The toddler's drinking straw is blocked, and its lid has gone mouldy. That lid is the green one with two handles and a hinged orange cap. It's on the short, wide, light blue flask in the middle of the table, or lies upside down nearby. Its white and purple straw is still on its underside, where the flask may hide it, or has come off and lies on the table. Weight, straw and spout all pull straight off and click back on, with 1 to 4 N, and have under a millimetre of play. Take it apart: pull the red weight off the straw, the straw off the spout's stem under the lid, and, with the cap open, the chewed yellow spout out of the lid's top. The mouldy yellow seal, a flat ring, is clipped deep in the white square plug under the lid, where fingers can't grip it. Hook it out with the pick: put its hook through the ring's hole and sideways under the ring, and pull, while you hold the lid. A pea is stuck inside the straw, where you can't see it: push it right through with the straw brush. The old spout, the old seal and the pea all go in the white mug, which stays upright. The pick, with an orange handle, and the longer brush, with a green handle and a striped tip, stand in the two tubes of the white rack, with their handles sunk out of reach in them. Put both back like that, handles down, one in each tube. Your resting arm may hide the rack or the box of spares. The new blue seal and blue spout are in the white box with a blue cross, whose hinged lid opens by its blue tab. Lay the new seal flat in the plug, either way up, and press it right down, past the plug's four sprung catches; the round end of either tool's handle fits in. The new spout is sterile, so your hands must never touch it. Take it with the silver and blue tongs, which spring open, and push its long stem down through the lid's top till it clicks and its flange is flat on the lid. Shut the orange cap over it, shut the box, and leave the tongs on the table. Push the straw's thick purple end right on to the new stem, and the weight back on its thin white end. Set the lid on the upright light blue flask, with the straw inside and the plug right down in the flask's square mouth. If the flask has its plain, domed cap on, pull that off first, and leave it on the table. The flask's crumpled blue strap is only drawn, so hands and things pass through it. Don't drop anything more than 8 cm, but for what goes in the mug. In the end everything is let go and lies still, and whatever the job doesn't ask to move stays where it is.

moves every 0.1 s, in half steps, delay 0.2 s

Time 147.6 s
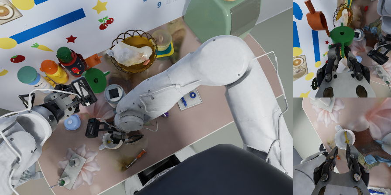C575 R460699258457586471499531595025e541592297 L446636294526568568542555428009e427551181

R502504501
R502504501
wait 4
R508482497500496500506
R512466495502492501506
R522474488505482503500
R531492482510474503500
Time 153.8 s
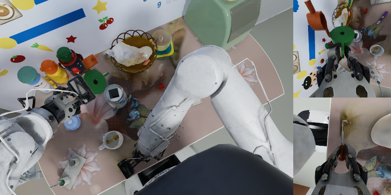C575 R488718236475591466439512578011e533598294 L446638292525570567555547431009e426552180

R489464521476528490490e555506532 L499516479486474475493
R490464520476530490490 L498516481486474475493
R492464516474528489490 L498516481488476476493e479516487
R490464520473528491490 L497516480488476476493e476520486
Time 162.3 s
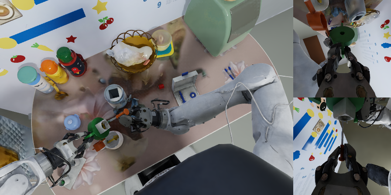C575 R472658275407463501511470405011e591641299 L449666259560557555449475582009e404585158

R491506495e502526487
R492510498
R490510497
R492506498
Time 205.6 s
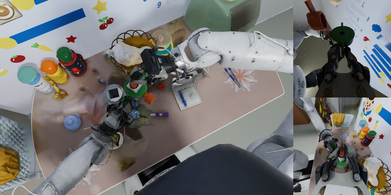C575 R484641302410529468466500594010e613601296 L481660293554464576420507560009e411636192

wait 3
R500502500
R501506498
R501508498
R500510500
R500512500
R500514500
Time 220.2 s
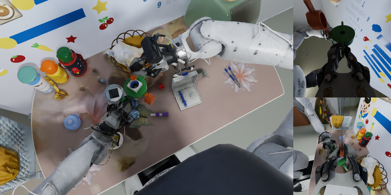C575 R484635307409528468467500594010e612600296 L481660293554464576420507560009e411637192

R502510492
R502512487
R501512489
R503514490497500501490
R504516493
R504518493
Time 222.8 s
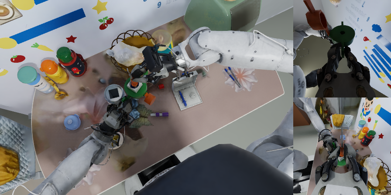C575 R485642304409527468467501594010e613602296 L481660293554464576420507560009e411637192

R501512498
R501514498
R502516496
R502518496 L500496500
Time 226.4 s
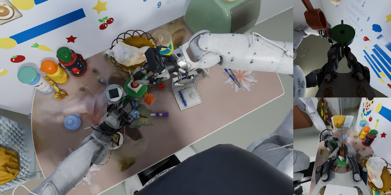C575 R486643303409525467467504594010e613603296 L481660293554463576420507560009e411637192

R499494506
R500494504
R500494504
R498494504
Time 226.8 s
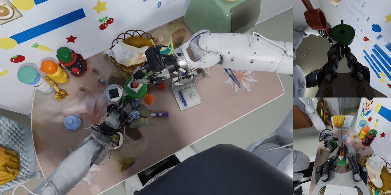C575 R486643304409525468467504594010e614603296 L481660293554464576420507560009e411637192

R498494504
R498494504
R498494504
R498494504
R499494502
R500494500
R500496500
R498496499
R498496499
R498496499
R498496499
R500496500
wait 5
R498500499
R496502498
R496508498
R499512497
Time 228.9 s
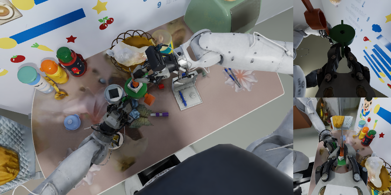C575 R486643304408524468468503595010e614603296 L481660293554464576420507560009e411637192

R501514498
R500514500
R500516500
R501518498
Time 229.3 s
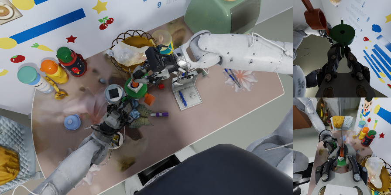C575 R485644304408523468468503595010e613603296 L481660293554464576420507560009e411637192

R503520499
R503522499 L500496500
R503520499 L500494500
R503518499 L500494500
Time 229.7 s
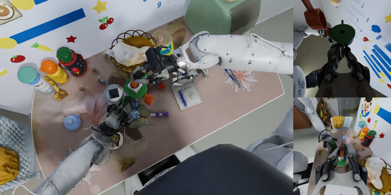C575 R485644304408523468468503595010e613604296 L481661293554464576420507560009e411637192

R503516499 L500494500
R503516499 L502494501
R503514499 L502494501
R503514499 L502494501
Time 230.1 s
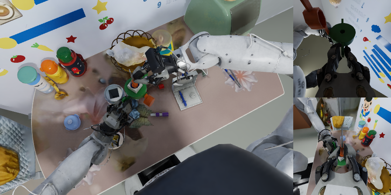C575 R485645304408523468468503595010e613604296 L481661293554464576420507560009e411637192

R503512499 L502494501
R503512499 L502494501
R502510496 L502496501
R502510496
R502510496
R502510496
R504510497498490499490
R504512497498480499490
R502512501498478499490
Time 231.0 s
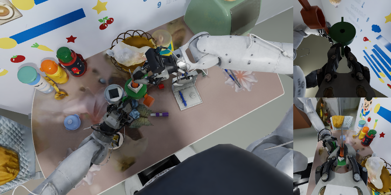C575 R485646304409523467466503594010e612604297 L481660293554464576420507560009e411637192

R500512500500478500490
R500512500500478500490
R500512500500478500490
R500512500500478500490
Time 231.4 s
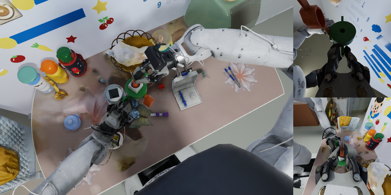C575 R486646303415521452452503587010e606603300 L481660293554464576420507560009e411637192

R500512500500478500490
R500510500500478500490e404422516
R505514503502476496490e394418509
R504514504504486496490
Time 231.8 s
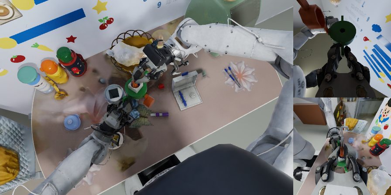C575 R486646303423517439438502578010e596601304 L481660293554464576420507560009e411637192

R502514505503498495490
R503510504
R504508502
R504508502
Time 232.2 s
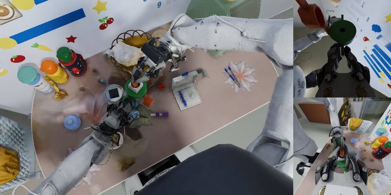C575 R486646303428518433432503573010e584592305 L481660293554464576420507560009e411637192

R502506501
R503506499
R503508499
R503490504
R504474506
R495468509502502501490e479458489 L488504496496500503493
R486468511503504504490e476462490 L476510495494502508493
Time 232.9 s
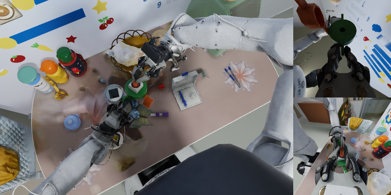C575 R486646303428519433432503573010e584590304 L481660293554463576420507560009e411636192

R475486514503510508490 L452512489490502515493
R464498518503516513490 L433514486486504522493
R472508511503512508490 L441512488490502520493
R470514507499514506490e471494499 L439510487491500518493e481472459
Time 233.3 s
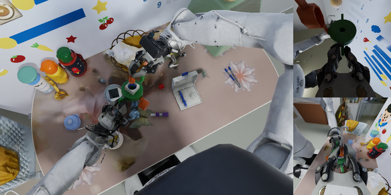C575 R482641307423517438437498577010e580585303 L476660291558470576422505562009e408632188

R459516511498518508490e466496501 L437514479486504518493e482472451
R458524508499518506490 L422510481488502519493
R449530508495520506490 L428516488489502517493
R442536504492520503490 L429526493488502514493
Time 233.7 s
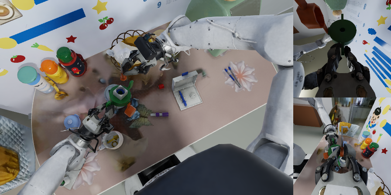C575 R475643310415512448447494585010e576585303 L464662288564484575424500565009e404625181

R446532500493516501490 L439528496490502511493
R447534498490512497490 L450536506496500504493
R447538498488512494490 L460542513
R453536496489510495490 L469546513496500500493
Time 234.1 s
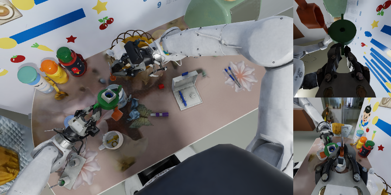C575 R464650312409509460460497591010e570589304 L452666286567493574426498567009e402622178

R466524496493506496490 L476536508
R483512498 L483536507e509526509
R494502499 L488538505498498499493e511530510
L490534506
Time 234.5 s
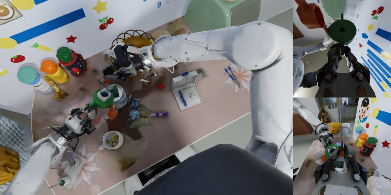C575 R456656312407510465465504594010e563592305 L447672289567493574426498567009e404625182

L492526503
R496498498 L493522501
L496522500
L498524499
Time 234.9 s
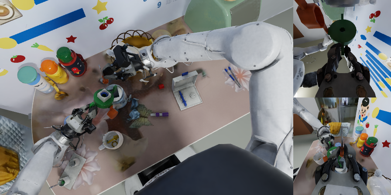C575 R456656312407510465466504594010e563593305 L446676290567492574426499567009e405629184

L496522498
L496522498
L496520498
L496516498
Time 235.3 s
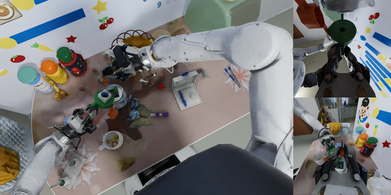C575 R456656312407510465466504594010e563593305 L446679290567492574426499567009e406630185

L496510500
L496508500
L496508498
L496508498
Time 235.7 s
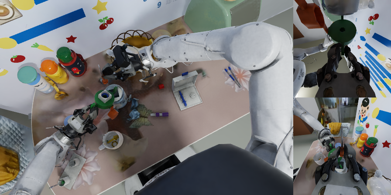C575 R456656312407510465466504594010e563593305 L446680290567492574426499567009e407631186

L496508498
L496508498
L496508498
L496506498
L496504500
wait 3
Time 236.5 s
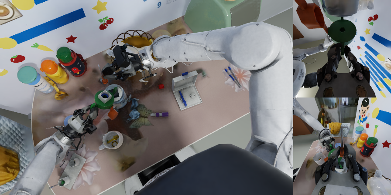C575 R456656312407510465466504594010e563593305 L446681290567493574426499567009e407631186

hold
R500502496 L500504500
R497506492 L500508500
R498508490 L502508501
R497508487 L503508499
R497508487 L501508498
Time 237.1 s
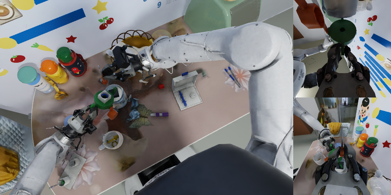C575 R455656311407510465466504594010e563593305 L445682290566493574425499567009e407632186

R497508487 L500508500
R498510490 L500506500
R497510487 L501506498
R497508487 L501506498
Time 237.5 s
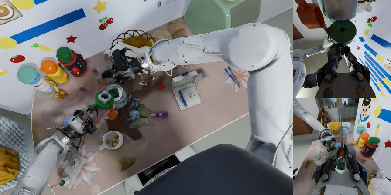C575 R455658310407510465466504594010e562593305 L445683290566493574425499567009e407633186

R497508487497500501490 L501508498
R496508489 L499508497
R499510488 L499508497
R497508487 L500510496
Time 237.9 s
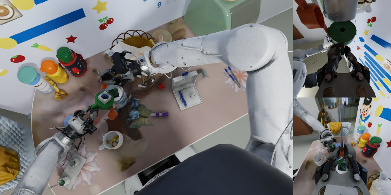C575 R454660308407509466466504594010e561594305 L445684289566493574425499567009e408633187

R497508487 L498512495
R496508489 L498514495
R498508490 L498516495
R497508487 L499516493
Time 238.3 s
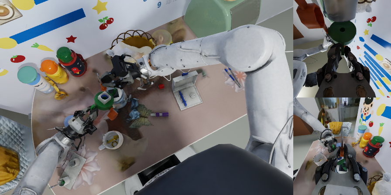C575 R454661306407509466466505594010e561595305 L445684289566492574425499567009e408634187

R497508487 L499518493
R497508487 L499518493
R496508489497498501490 L499520493
R496508489 L499520493
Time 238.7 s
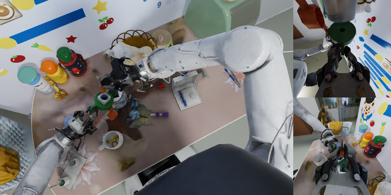C575 R453663304407509466466505594010e560596305 L444685289566491574425499566009e408634187

R498510490 L499520493
R498508490 L500520491
R499508488 L500520491
R497508487 L499520493
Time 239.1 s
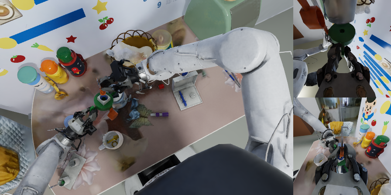C575 R452664302407508465465505594010e559597305 L444687288566491574425499566009e409635188

R497510487 L501520494
R497508487 L502520492
R497508487 L502520492
R497508487 L501520494
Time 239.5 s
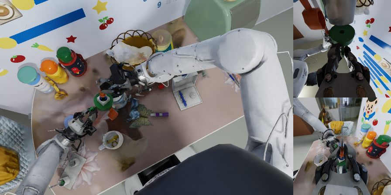C575 R452666301407508465465505594010e558598305 L443688288566492575425499566009e409636188

R499508488 L501518494
R499504493 L503516495
R499502497 L503512495
L503510495
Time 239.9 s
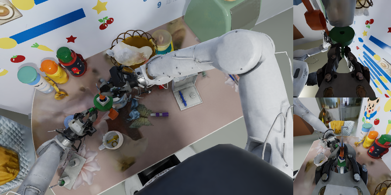C575 R451667299407508465465505594010e557599305 L443689288566492575425499566009e410637188

L503510495
L503510495
L503510495
L503510495
L502508496
L502506496
hold
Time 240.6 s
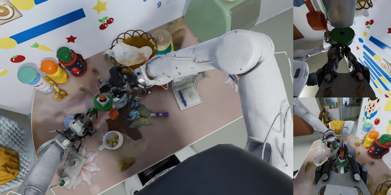C575 R451667299407508465465506594010e557599305 L443690287566492574425499567009e410637188

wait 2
R498512499
R496520498
R499520497
R498516499
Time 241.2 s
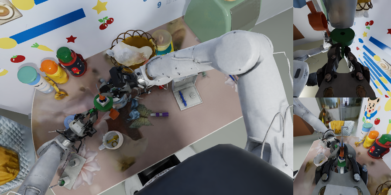C575 R451668299407508465465506594010e557600305 L443691287566493574425499567009e410637188

R498514499
R498516499
R498510499
R498510499
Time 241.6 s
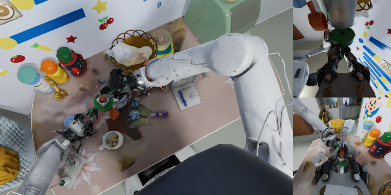C575 R451672298407508465465506594010e555602305 L443691287566493574425499567009e410637188

R498512499
R499512497
R498506499
R500502500
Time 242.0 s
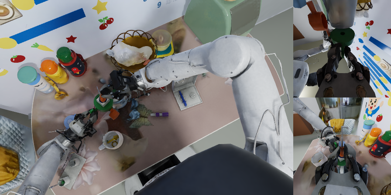C575 R450674298407508465465506594010e555604305 L443691287566493574425499567009e410637188

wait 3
R500502500
R500506500
R498508499
R498510499
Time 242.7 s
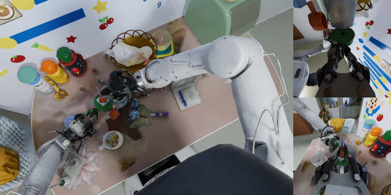C575 R450675298407508465465506594010e554605305 L443691287567493574425499567009e410637188

R498510499
R500512500
R500516500
R500520500
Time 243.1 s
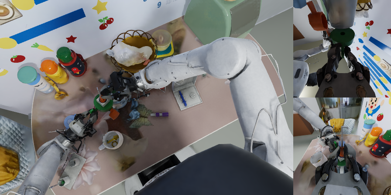C575 R450676298407507465465506594010e554606305 L443691287566493574425499567009e410637188

R503524499
R500500500500500500490 L502496501
R500500500 L503496504
L503494504
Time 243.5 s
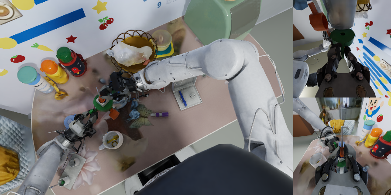C575 R449676298407505465465505593010e553608305 L443692287566494575425499566009e410637188

L503494504
L501494503
L501494503
R501498503 L501494503
R503492504 L501494503
R506492505 L501494503
R509492509 L501496503
R508496506 L501496503
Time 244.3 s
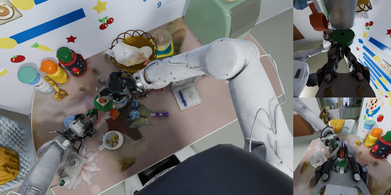C575 R449675298407506464465506593010e553607305 L443692287567494574425499567009e410637188

R503498504 L499496502
L496496503
L496496503
L496496503
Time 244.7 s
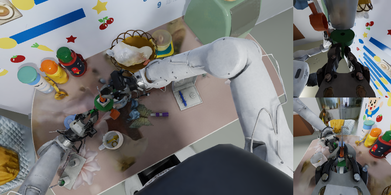C575 R450675298407506464465506593010e554606305 L443692287567494574426499567009e410637188

L496496503
L496496503
L496496503
L496496503
L496496503
L497496501
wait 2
R503502499
R504506497
R504510497
R504512497
R503512499
R503514499
R503516499
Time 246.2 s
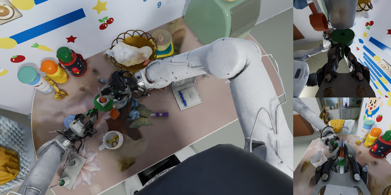C575 R451675298407505464465505593010e554607305 L443691287567494574426499567009e410637188

R503518499
R503520499
R503522499
R505522498
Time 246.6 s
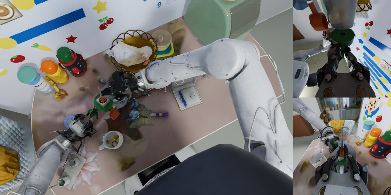C575 R450676298407504464465505593010e554608305 L443692287566494574425499567009e410637188

R505522498
R505522498 L504498502
R505522498
R505522498
R506522496
R506522496 L504500500
R506522496
R507522495
R509522491
R510522489
R511520488
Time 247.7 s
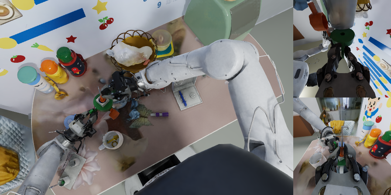C575 R450676298406503465465505594010e554609305 L443691287566494575425499566009e410637188

R510520489
R510520494
R509520496
R509520496
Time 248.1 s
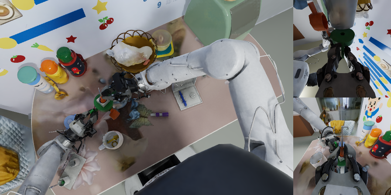C575 R451676297406503465465505594010e554608305 L443691287567493574426499567009e410637188

R509520496
R507520495
R507520495
R509520496
R510522494
R512522490
R513524488
R513524487
R508520493
R508520493
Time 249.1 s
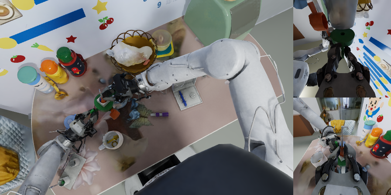C575 R451677296406504465465505594010e554608305 L444691287567493574426499567009e410637188

R508520493
R508520493
R508520493
R508520493
R508520493
R508520493
R510522494
R510526494
R510530494
R510532494
R510532494501498494490
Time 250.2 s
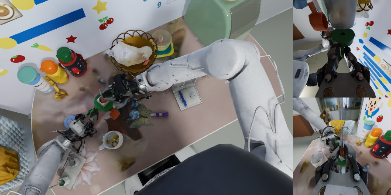C575 R451677296406503465465504594010e554609305 L443691287567493574426499567009e410637188

R510532494501498494490
R510532494499500493490
R510532494500500491490
R510532494500500491490
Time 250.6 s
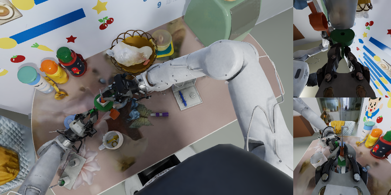C575 R451677296406502465465504594010e554610305 L443691287567493574425499567009e410637188

R510532494502500492490
R510532494502500492490
R510532494500498491490
R509526496500498491490
